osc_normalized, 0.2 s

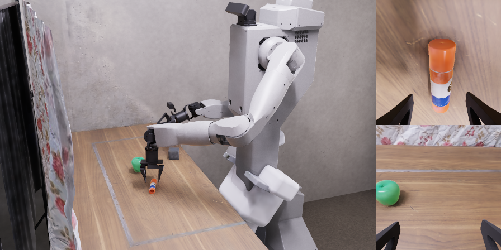R 452 -248 170, 94 0 -35, 1 -100 2, 89. L 598 106 47, 6 17 -98, -95 33 0, 58. Camera 981 1716 918, -31 -89 -34, -94 33 0

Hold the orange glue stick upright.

[0.000, 0.000, 0.000, 0.000, 0.000, 0.000, -0.97, 0.001, 0.006, -0.022, 0.016, 0.019, -0.009, -0.24]
